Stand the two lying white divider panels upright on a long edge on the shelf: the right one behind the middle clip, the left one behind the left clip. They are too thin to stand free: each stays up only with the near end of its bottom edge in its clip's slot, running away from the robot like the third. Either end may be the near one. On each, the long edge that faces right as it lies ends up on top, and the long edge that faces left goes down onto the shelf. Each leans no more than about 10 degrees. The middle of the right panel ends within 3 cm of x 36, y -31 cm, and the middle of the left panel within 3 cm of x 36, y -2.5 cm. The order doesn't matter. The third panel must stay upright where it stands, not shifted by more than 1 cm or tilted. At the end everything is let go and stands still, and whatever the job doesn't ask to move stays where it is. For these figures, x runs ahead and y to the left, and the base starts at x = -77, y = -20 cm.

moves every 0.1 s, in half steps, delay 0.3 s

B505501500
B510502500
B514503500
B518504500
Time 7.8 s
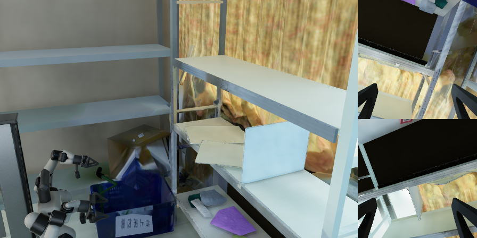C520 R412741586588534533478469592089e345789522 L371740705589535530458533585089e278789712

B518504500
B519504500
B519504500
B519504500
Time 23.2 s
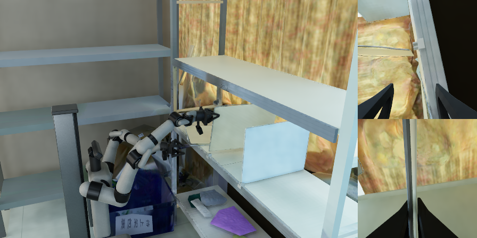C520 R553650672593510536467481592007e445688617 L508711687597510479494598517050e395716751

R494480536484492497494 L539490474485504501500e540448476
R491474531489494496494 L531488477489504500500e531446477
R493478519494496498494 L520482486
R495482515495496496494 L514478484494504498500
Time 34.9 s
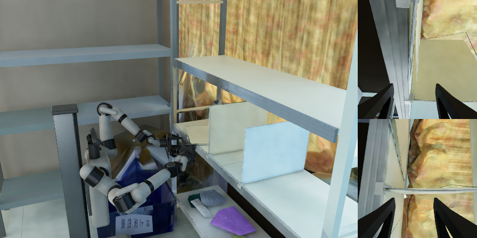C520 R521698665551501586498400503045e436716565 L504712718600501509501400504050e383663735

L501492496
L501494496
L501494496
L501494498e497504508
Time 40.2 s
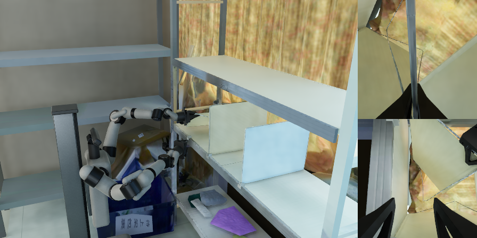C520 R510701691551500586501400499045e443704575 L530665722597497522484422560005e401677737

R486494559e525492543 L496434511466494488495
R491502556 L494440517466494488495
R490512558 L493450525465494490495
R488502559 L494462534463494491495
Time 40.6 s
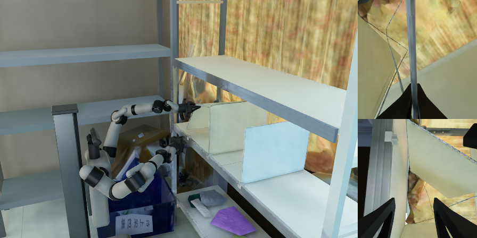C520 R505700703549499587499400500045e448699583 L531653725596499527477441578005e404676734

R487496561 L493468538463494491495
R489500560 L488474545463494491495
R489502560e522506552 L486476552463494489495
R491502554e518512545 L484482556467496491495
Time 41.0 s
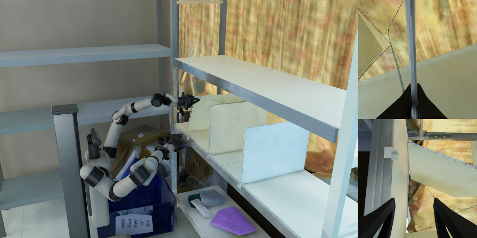C520 R503701714550500587500400500045e452697592 L529645732595501532470464588005e405677733

R496506541 L486486552474496491495e486498514
R497506533 L490490541479496493495e485494512
R497496527 L490490528485496495495
R497494516 L493492513492498499495
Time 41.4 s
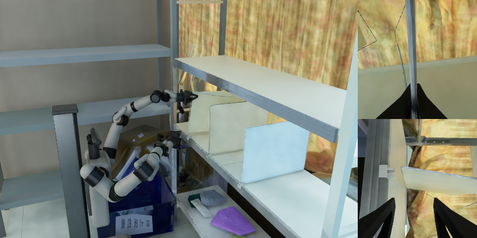C520 R501701725550499587499400499045e455697601 L527642743594503535466487593005e405679736

R500496513 L496498511492500499495
R500494513e505510510 L495498513492500497495
R497494514e506510513 L495498515491500497495
R500498513 L497500516492498499495
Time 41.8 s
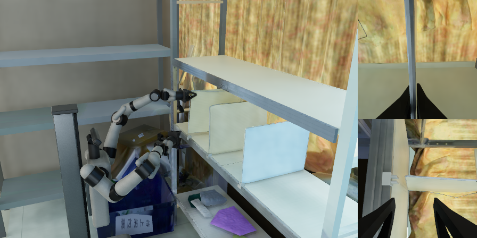C520 R501703729550500587500400500045e456696605 L526642748593504536464496593005e404679737

R502500513 L498502512492498499495
R500496513 L498502512492498499495
R499496510 L499504515492498499495e493492502
R500494506 L500504511494500500495e493492502
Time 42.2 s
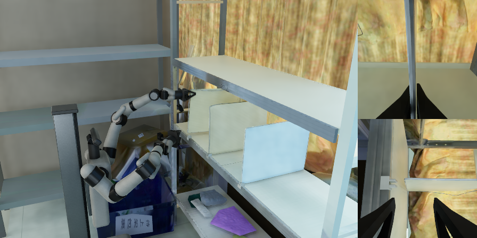C520 R500702731550499587500400499045e457698607 L524641751593504537463500593005e403680738

R501494504
R501492503 L501498492
R499494502 L501498492
R501494503 L501498492
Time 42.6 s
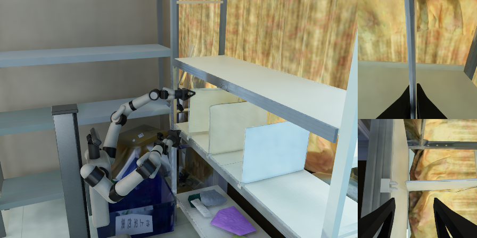C520 R500702732550500587499400500045e457697608 L524642754592504538462505592005e402680739

R501496503 L501500492
L501498492
L500498494
hold
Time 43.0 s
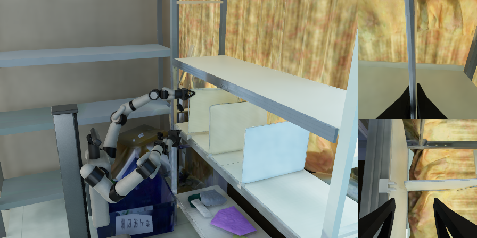C520 R500702732550499587499400500045e457697608 L524642754592504538462505592005e402679739

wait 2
L504504495
L506510494
L507514492
L507514492501500498495
L508512496
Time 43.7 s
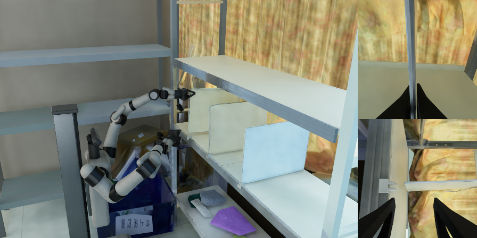C520 R500702732550499587499400500045e457698608 L524642754593505538462505592005e402679739

L503516503
L498516506
L496518505501496498495
L496518505
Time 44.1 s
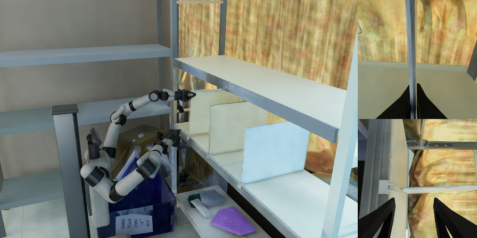C520 R500702733550499587499400500045e457698608 L524643751593504537463505593005e401680740

L500516506
L500510511
L503508510e495496502
L503508510
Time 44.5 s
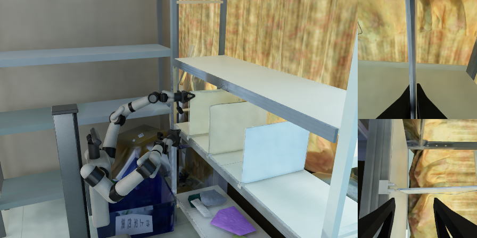C520 R500702733550499587499400500045e457698608 L523645751593502537463505593005e400681741

L502508507
L502508507
L502506505
L504508508
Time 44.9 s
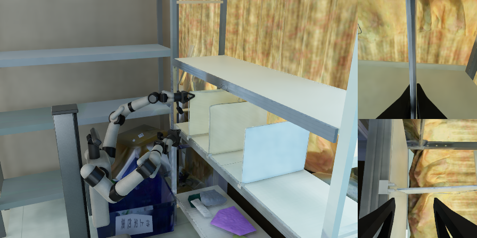C520 R500702733550499587499400500045e457698608 L523645751593502537463505593005e399680742

L502506505
L502506505
L502506507
L500504511
L500504513
L499504515
L498502516
L498502518
L497506514
L495512509
L497512503
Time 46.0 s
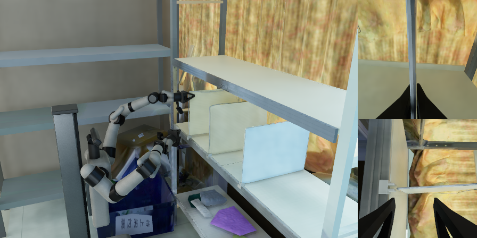C520 R500702733550499587499400500045e457698608 L523645752593502537463506593005e398681742

L495510502501500504495
L494510500
L494510500
L497506501
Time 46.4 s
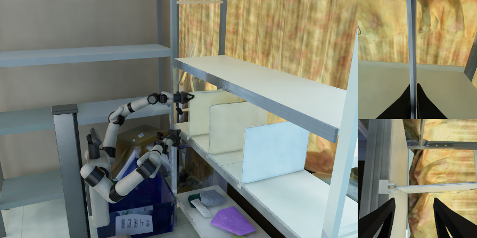C520 R500702733550499587499400500045e457698608 L522646752593502537463506593005e398682743

hold
hold
L499502504
L499502504
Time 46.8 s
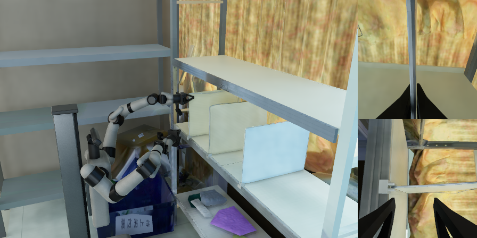C520 R500702733550499587499400500045e457698608 L522648752593503537463505593005e397682744

hold
L499502502499498502514
L499502502499498502513
L497498501500500500540
L493484495499500496531
L484480490499500496517
L477484488
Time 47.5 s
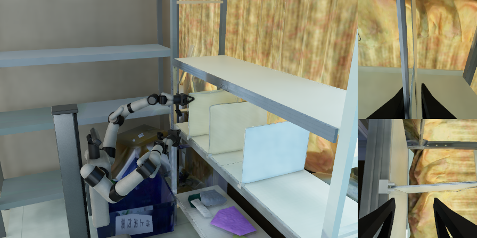C520 R500702733550499587499400500045e457698608 L522650752592506538462504592022e397682744

L453480477
L439480474
L440476479
L464478489
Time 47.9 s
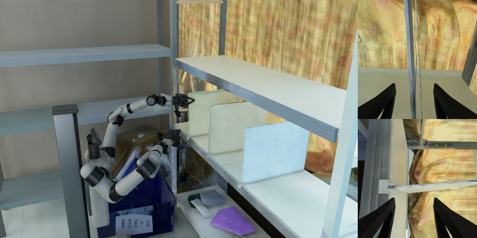C520 R500702733550499587499400500045e457698608 L519652751592506538462504592045e395683746

L471482487
L468486482
L467482480
L471480487
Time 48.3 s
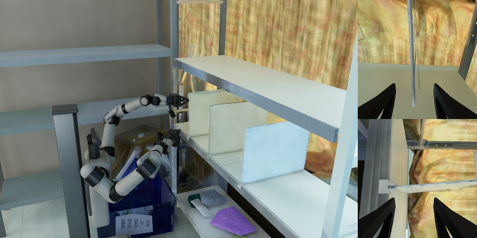C520 R500702733550499587499400500045e457698608 L511651749592505539461504592045e388685749

L477482488
L479484486
L479482486
L479482486
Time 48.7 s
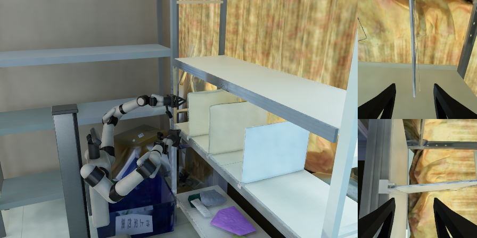C520 R500702733550499587499400500045e457698608 L506651747592506539461504592045e385686751

L479482488
L483484488
L490484492
L493484491
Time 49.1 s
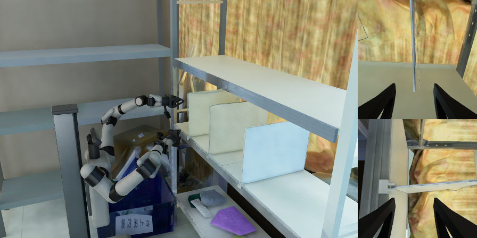C520 R500702733550499587499400500045e457698608 L504651745592506539461504592045e384687752

L494484492
L494484492
L493484491
L494486494
L497490497
